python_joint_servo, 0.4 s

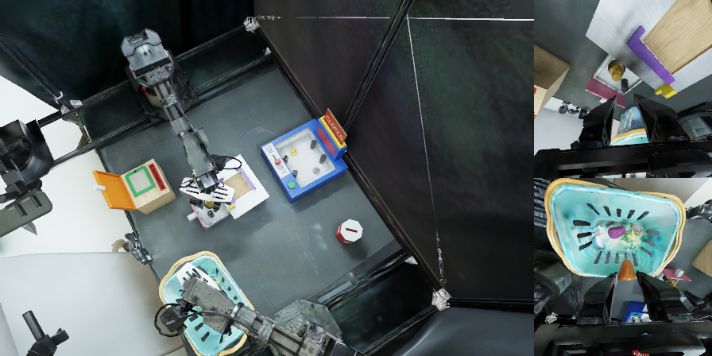R joints 32 -12 24 0 77 -71, -154 -222 188, -1 1 -100, -25 97 2, 33. L joints -2 19 1 -9 60 -137, -61 0 103, -14 -15 -98, 73 -69 0, 32. Camera -33 -301 1193, 15 26 -95, 86 -50 0
right.servo_j([0.562, -0.214, 0.411, 0.003, 1.336, -1.242])
right.gripper.move(0.033)
left.servo_j([-0.043, 0.338, 0.020, -0.154, 1.041, -2.384])
left.gripper.move(0.032)

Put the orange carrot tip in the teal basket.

right.servo_j([0.718, -0.121, 0.513, 0.001, 1.162, -1.102])
right.gripper.move(0.026)
left.servo_j([-0.041, 0.333, 0.014, -0.156, 1.045, -2.388])
left.gripper.move(0.033)
